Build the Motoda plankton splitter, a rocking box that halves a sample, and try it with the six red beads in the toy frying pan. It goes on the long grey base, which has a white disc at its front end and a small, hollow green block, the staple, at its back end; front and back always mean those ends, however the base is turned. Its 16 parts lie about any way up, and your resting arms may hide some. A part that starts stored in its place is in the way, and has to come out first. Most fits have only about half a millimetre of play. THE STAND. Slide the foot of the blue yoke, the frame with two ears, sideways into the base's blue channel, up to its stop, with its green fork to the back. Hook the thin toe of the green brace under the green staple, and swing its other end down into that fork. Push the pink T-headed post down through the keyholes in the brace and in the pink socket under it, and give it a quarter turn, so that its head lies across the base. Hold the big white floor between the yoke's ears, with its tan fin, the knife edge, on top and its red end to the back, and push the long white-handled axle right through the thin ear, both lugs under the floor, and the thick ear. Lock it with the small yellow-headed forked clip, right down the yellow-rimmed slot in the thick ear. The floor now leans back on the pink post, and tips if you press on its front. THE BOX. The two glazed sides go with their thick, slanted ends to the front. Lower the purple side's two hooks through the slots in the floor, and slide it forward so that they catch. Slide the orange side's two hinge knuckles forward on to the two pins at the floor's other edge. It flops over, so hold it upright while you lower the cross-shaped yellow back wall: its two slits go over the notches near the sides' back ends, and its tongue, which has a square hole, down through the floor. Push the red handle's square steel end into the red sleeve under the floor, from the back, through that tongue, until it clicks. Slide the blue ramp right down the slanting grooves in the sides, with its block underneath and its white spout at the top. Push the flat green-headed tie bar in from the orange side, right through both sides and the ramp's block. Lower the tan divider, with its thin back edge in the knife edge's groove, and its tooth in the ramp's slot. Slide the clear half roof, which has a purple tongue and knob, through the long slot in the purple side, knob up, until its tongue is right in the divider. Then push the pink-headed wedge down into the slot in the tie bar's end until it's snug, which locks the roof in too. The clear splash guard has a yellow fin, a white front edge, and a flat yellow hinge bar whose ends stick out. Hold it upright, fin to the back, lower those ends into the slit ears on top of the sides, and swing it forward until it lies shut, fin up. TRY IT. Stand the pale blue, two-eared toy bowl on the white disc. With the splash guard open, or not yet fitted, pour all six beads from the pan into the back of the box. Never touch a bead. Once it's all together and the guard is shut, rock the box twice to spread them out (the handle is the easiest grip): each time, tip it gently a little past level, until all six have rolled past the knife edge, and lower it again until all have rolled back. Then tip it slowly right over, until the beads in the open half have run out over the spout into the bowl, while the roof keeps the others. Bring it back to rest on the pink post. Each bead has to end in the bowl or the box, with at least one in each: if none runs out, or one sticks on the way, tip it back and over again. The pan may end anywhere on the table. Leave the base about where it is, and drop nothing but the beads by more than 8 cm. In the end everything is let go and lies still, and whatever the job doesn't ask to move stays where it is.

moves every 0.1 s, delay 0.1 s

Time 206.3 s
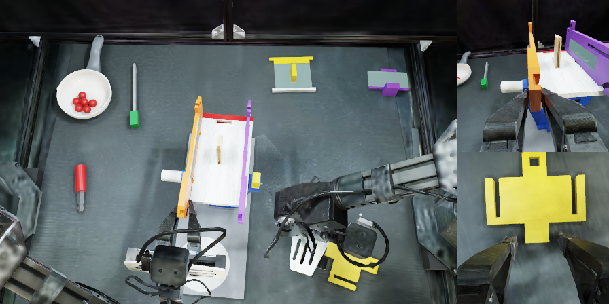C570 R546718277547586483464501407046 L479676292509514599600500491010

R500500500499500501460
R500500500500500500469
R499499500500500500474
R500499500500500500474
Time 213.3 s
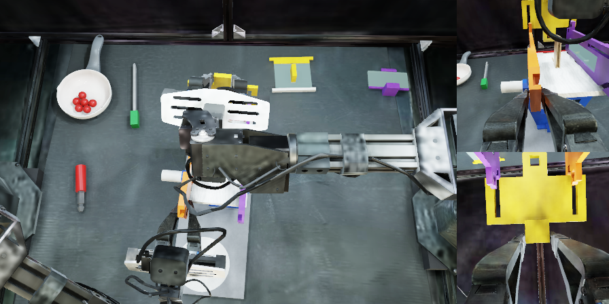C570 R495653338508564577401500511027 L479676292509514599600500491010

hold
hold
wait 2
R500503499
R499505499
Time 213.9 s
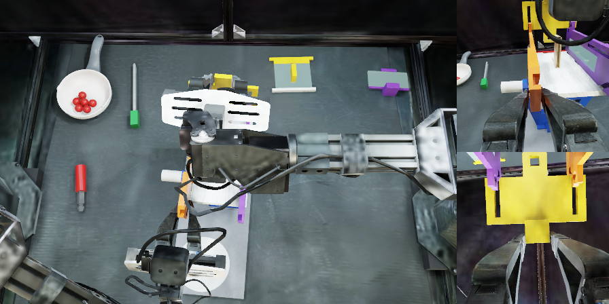C570 R496654338508564576401500511027 L479676292509514599600500491010

R499508499
R499510498
R499512497
R499514497
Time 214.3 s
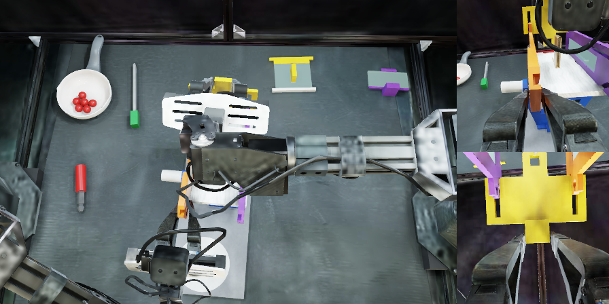C570 R495656337508564577401500511027 L479676292509514599600500491010

R499510498
R499507498
R499502499
hold
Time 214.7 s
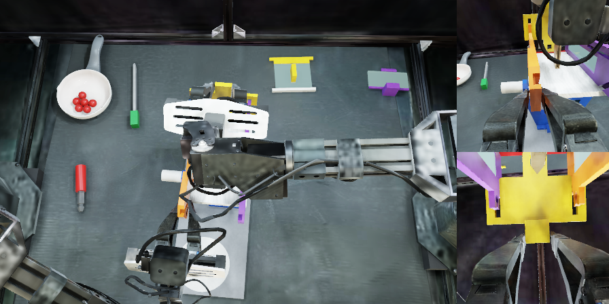C570 R495659337509564576401500511027 L479676291509514599600500491010

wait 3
R500502499
R499505499
R499507498500499500490
R500509498
R500511498
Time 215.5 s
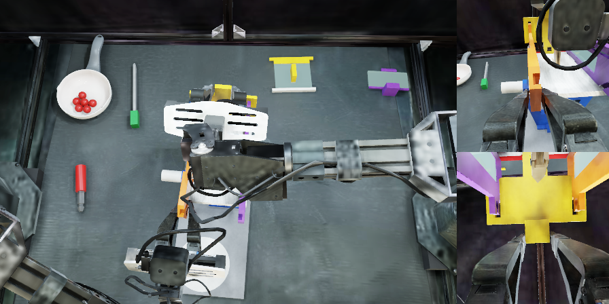C570 R495661337508564576401500511027 L479676291509514599600500491010

R499512498
R499513498
R500512497
R500511498
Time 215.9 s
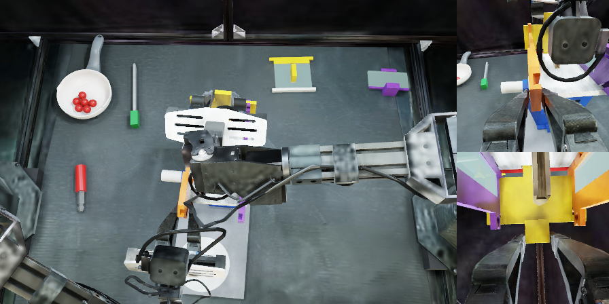C570 R495665336508564577401500510027 L479676291509514599600500491010

R500509498
R500512496498500500490
R499516493497499499490
R499516492496499499490
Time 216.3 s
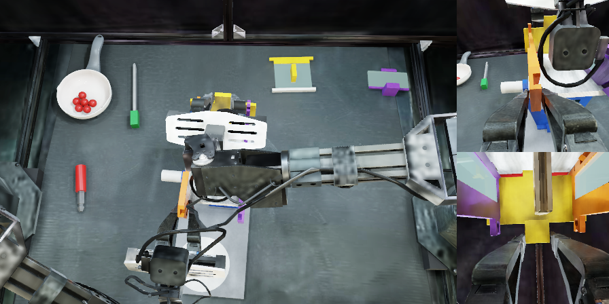C570 R495667336508563577400500510027 L479676291509514599600500491010

R499510492497499499490
R500505496498500500490
R501500500500501500490
R501501500
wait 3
R500501499499500500518
R500501499499500500518
R500501500499500500516
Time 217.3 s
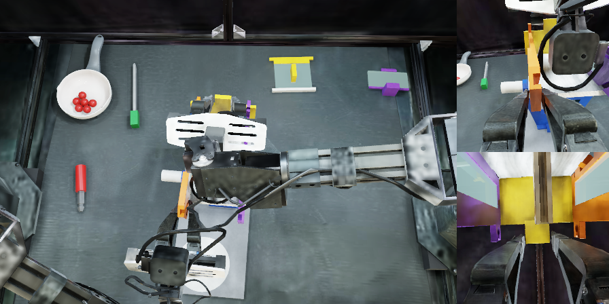C570 R495668335508564576400500510035 L479676291509514599600500491010

hold
R500499502
R500499502
R501499502
R501499502
hold
R500492502501500501500
R498486501501500502500
R498482494
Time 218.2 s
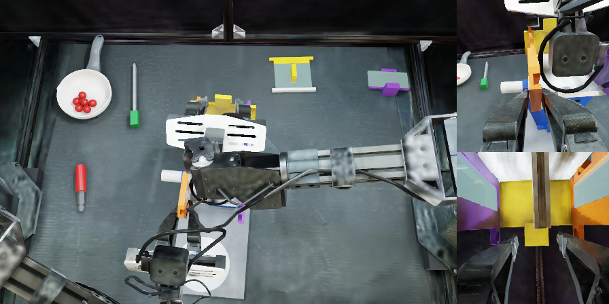C570 R495668335508564576400500510044 L479676291509514599600500491010

R498479488
R497477478
R496475472
R497475476498499503500 L500500499500500500519
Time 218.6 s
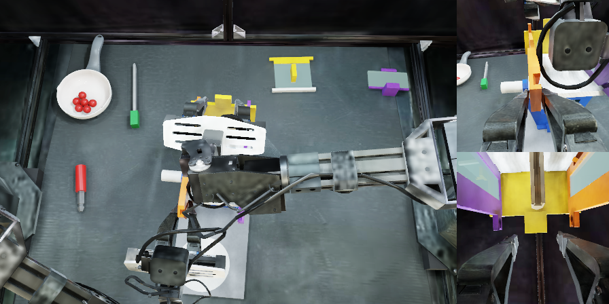C570 R494664331508564577401500511044 L479676291509514599600500491010

R499476483497499505500 L500501500500500500519
R506475501493501512500 L500500500500500500514
R511471514488503518500
R523465521486504523500
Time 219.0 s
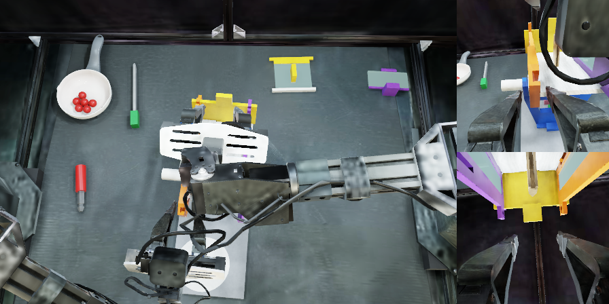C570 R494658327503568573401494510044 L479676291509514599600500491027

R534462525487506524500
R545467517489507523500 L499498494
R552475508490508520500 L499497486500499502500
R556491497488509519500 L499491482499500500500
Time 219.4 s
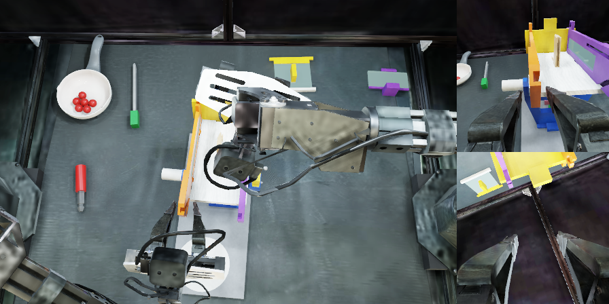C570 R506647334489577563407470520044 L479675290509514599600500491027

R557502489487511520500 L499486483
R555516477481514524500 L501473497497500498500
R552525468476516527500 L502460510495500496500
R540529461471518530500 L496447519490499494500
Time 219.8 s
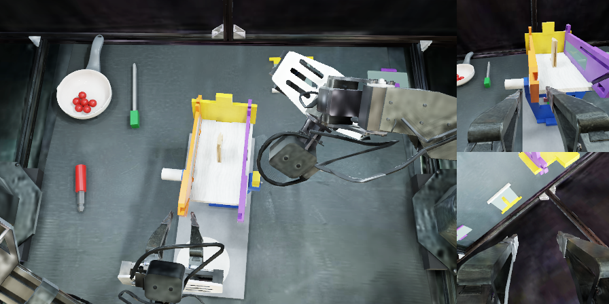C570 R526647328475582551423451541044 L479670286510516598600500490027

R529530456468519531500 L490440524486497493500
R516524458468519530500 L482448527481495494500
R508517462469518527500 L477459528478494495500
R502510470473516523500 L475479526474492497500
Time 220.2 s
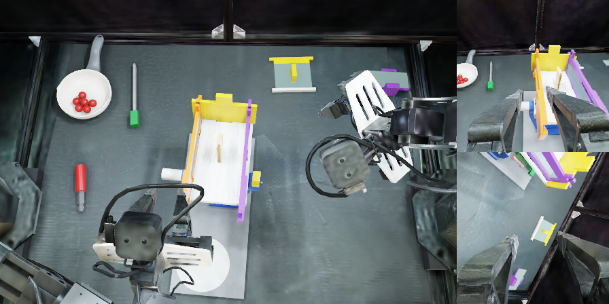C570 R536655314452583529457449574044 L474652293508533594600492495027

R499505475475514521500 L474495524471490499500
R498501480477513519500 L472518519466488504500
R497496483478512518500 L469534516461487507500
R498490485478512519500 L463550514456488510510
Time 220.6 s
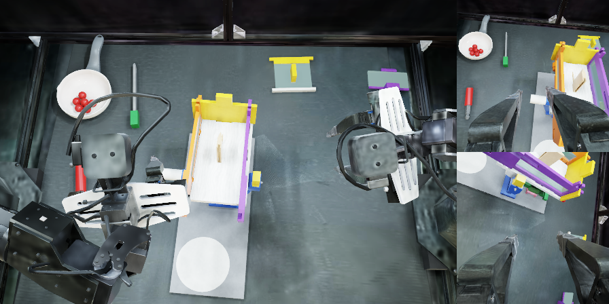C570 R537655305435574516483465592044 L465651300497565576599493511027

R499486486478513520500 L459559511453488511510
R502480488479511521500 L455561512453492509506
R506477489480509521500 L453560513454496505500
R507480493485507516500 L452557515460503497500
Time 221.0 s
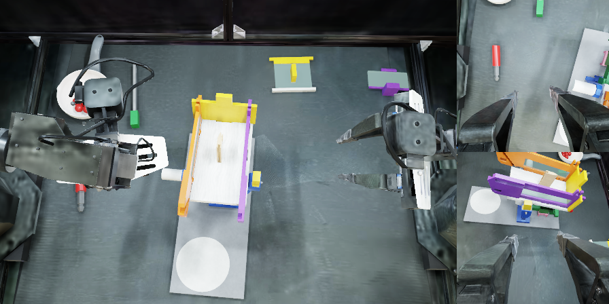C570 R538648300419558510503487599044 L450670305480594529597515519036

R506486495489505511500 L451555516466507491500
R502495497494503505500 L453555515475509486500
R499501499496501502500 L455555514481508483500
R497505499 L461552509486501486500
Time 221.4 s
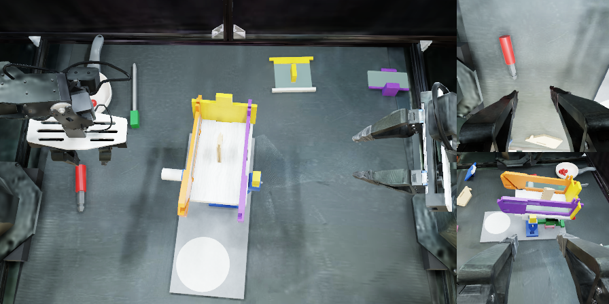C570 R541642299412547510510498599044 L433688312492599493600508501036

R496505500 L466549506488494490500
R496505501 L474540501489488497500
R496506501 L479533498489483503500
R496504501 L489525494491489505500
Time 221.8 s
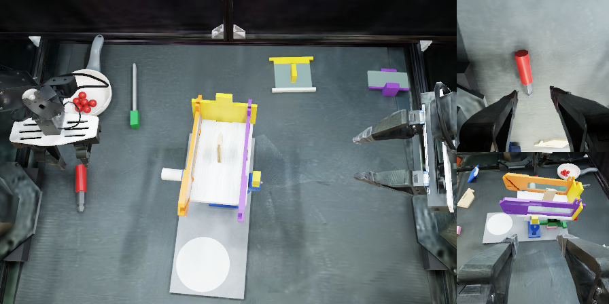C570 R541642298412546509510500600044 L421703314504598480600497507036

R498504500 L496520491494496503500
R499502500 L500513493497500502500
L499508495
L499506496
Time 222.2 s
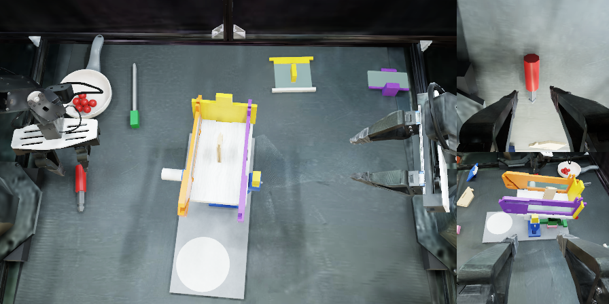C570 R540643298412547508510500600044 L420707313503597476599500513036

L498506497
L498506497
L499505497
L499503497
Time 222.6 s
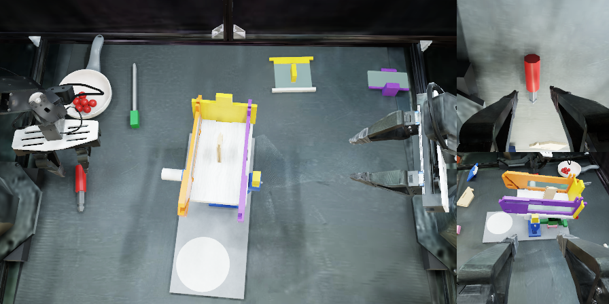C570 R540643298412547508510500600044 L420708313502597475599501513036

L500502498
hold
hold
hold
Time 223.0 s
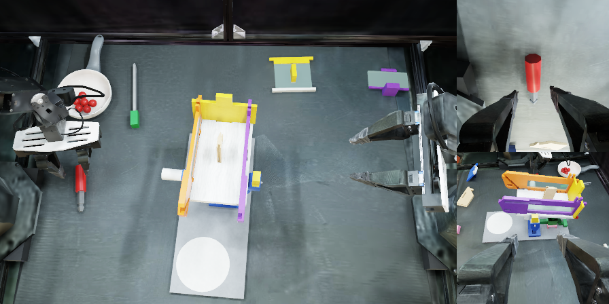C570 R540643299412547509510500600044 L420709312502597474599502513036

hold
L500506499500500499500
L500513498
L500518497500500498500
L501519496
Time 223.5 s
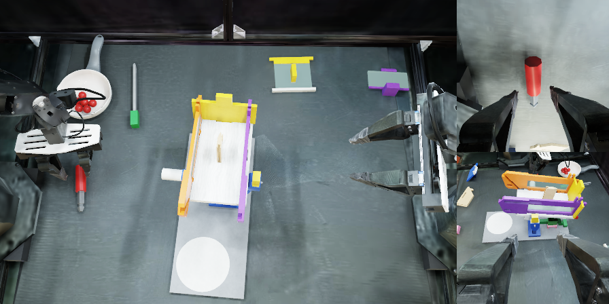C570 R540643299412547509510500600044 L420711312503597474599501513036

L501517495
L501515495
L500509497
L499504498
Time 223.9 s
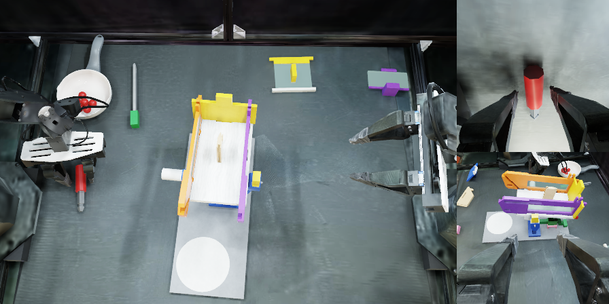C570 R540643299412547509510500600044 L420717310503596474599500513036

L500501499
L500501500
hold
L500500500500500500464
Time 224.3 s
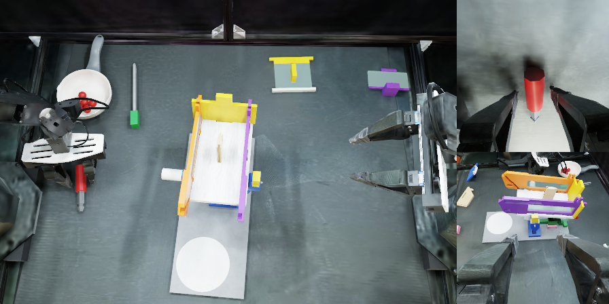C570 R540643299412547509510500600044 L420718310503596474599500513036

L499500500499500500464
L499500500499500500478
L500500500500499500482
L500500500500499500482
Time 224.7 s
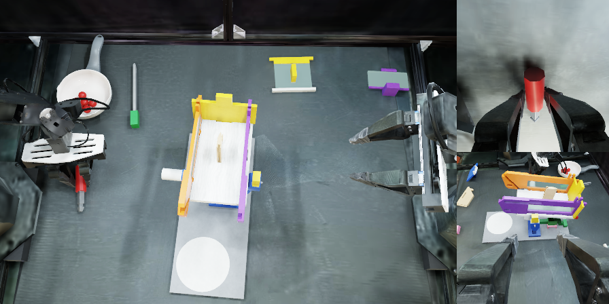C570 R540643299412547509510500600044 L420718310503596474599500512019

L500500501500499500482
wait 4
L504497504501500499490
L509493508502500498490
L508485508
L507478506
L504483507502499499490
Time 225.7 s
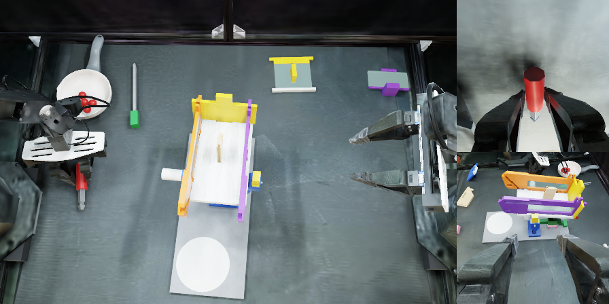C570 R540643299412547509510500600045 L421716311504596474599499513019

L503490508502498499490
L507483511502498498490
L511473512501499496490
L510479509501500497490
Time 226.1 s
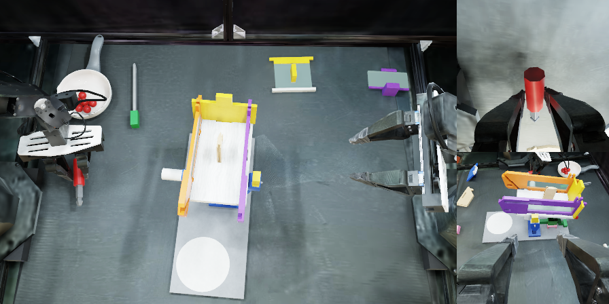C570 R540643299412547509510500600045 L421711312505596474599499515019

L507490505500501498490
L521487516500502494490
L537479528499502489490
L551477540499502485490
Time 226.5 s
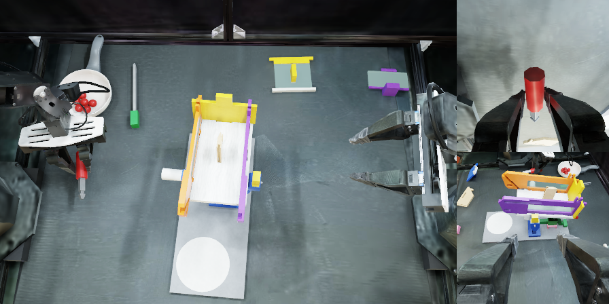C570 R540643299412547509510500600045 L425706315508596473599495513019

L559478545499503483490
L563481548499503481490
L565483549498503481490
L566485549498502480490
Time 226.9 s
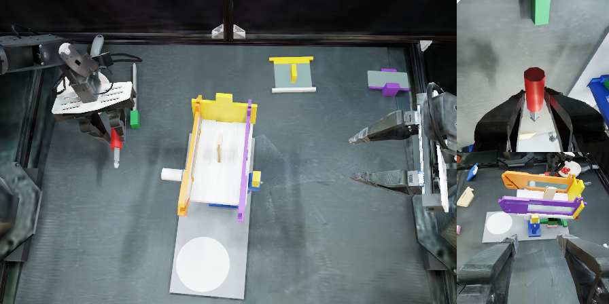C570 R540643299412547509510500600045 L444701329525592469597477511019

L566486548498502480490
L568485547499503479490
L568484547499503479490
L568484543499503479490
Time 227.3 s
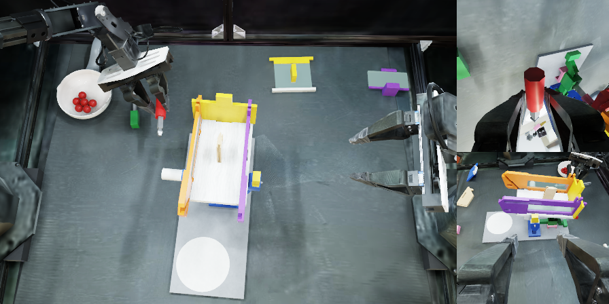C570 R540643299412547509510500600045 L467699344543583464590457509019

L567484540499503479490
L563483528499504480490
L560481516500505482490
L548480505501504485490
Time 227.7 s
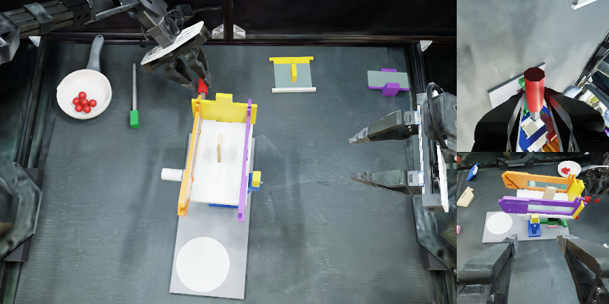C570 R540643299412547509510500600045 L487698356558570459580440510019

L539481496502503487490
L523484486502503491490
L511488480502502495490
L505489485502502497490
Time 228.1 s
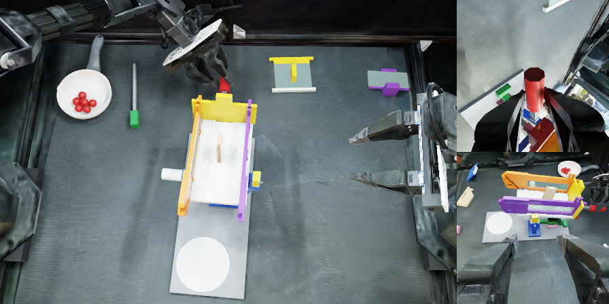C570 R540643299412547509510500600045 L497698355563564456574433510019

L505483492503502496490
L507479497503502495490
L507478498504501495490
L506478498504501495490
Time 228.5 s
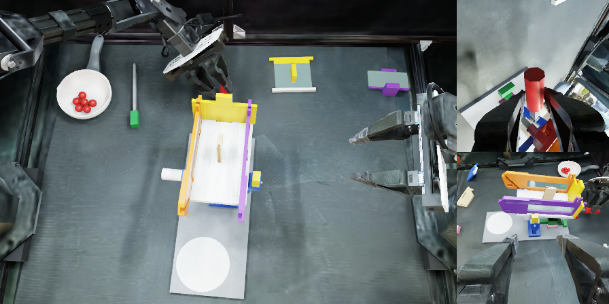C570 R540643299412547509510500600045 L496700352562564455575434510019

L506478498504501495490
L505483498503501497490
L504490498
L502495500
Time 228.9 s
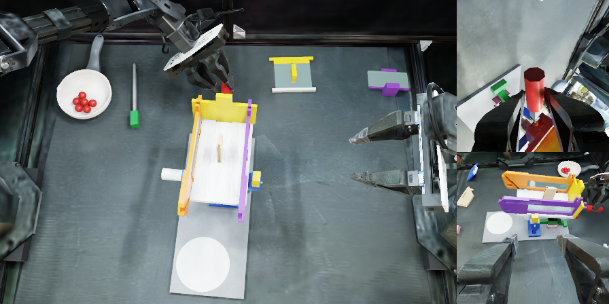C570 R540643299412547509510500600045 L498695352564563456572432508019

L501497501
L500498502
L501498502
hold
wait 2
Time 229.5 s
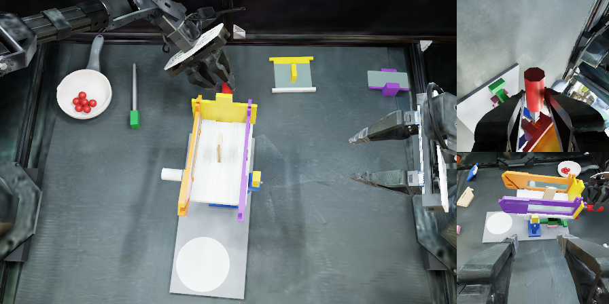C570 R540643299412547509510500600045 L498694351564563457572431507019

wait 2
L501499496500501499490
L502498492
L502499493
L501500494
L499503496
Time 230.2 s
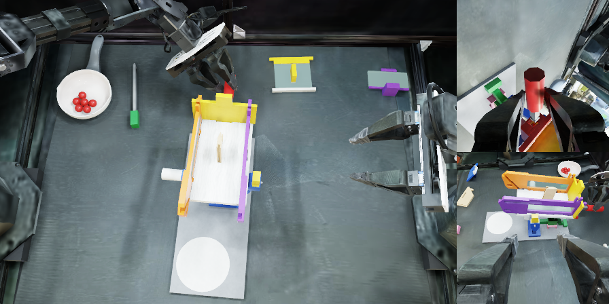C570 R540643299412547509510500600045 L499693351565563457572430506019

L498503498
L498502498
L498503498
L498502498
hold
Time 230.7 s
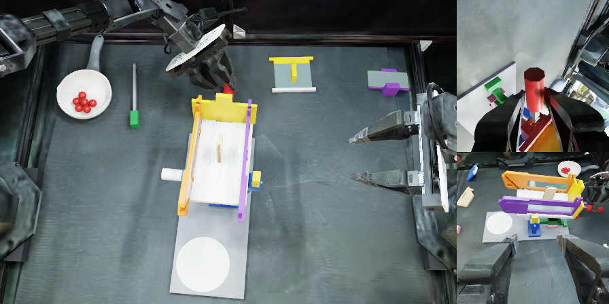C570 R540643299412547509510500600045 L499693350565563456572431507019

hold
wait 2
L500501500500501500490
L499501500
hold
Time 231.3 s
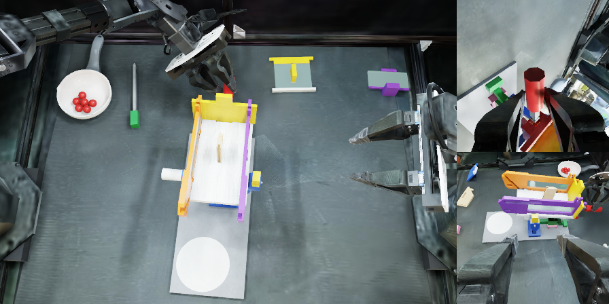C570 R540643299412547509510500600045 L498694350564563456572431506019

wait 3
L501500500
L502499498501499500490
L501499496
L500499492
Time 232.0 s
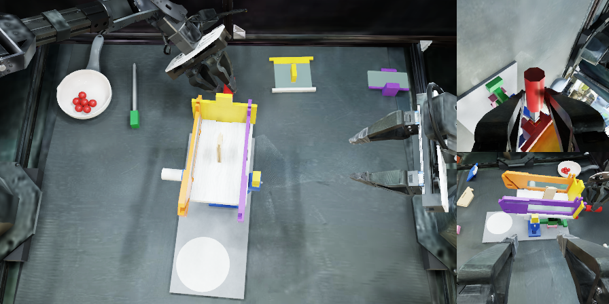C570 R540643299412547509510500600045 L498694350565563456572430506019

L500498488
L500498487
L500498486
L499498487
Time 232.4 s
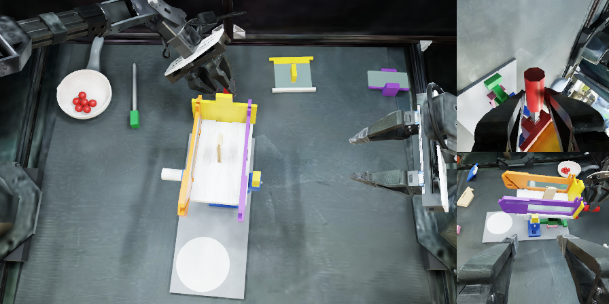C570 R540643299412547509510500600045 L498693347565563457572430506019

L499498489
L498499492499501500490
L499500494
L499500496
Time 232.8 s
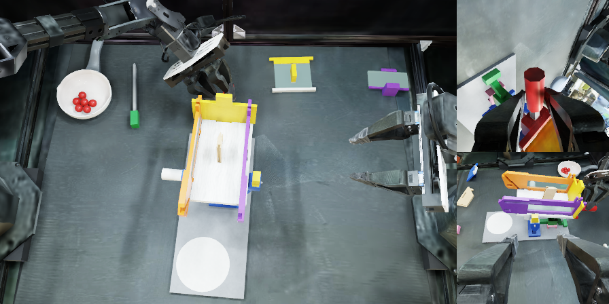C570 R540643299412547509510500600045 L498693345565563457572430506019

L500500497
L500500497
L500500497
L500500497
L500500497
L500500497
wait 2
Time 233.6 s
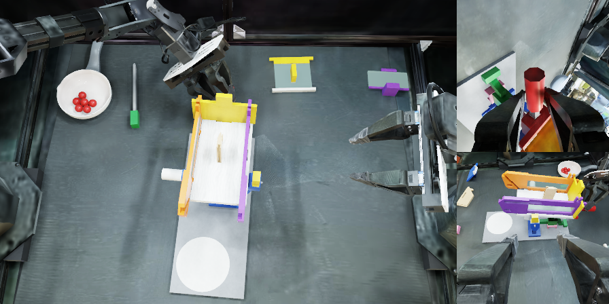C570 R540643299412547509510500600045 L498693344564563456572430506019

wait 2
L500499498
L500498495501499500490
L501498491
L500498489
L500498489
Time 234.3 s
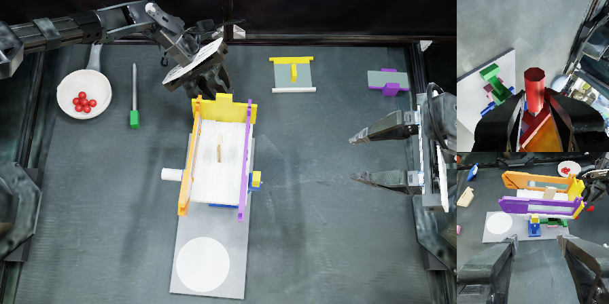C570 R540643299412547509510500600045 L498692342565563457572430506019

L499499489
L502498481499503500490
L505498471498506500490
L507498463497509500490
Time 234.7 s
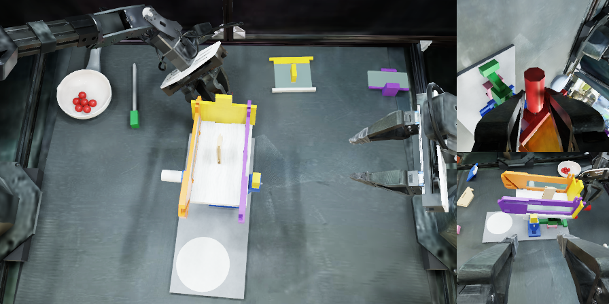C570 R540643299412547509510500600045 L497692339565563457572430506019

L507498461497510500490
L506498463497509500490
L506498464497509500490
L504499480498505500490
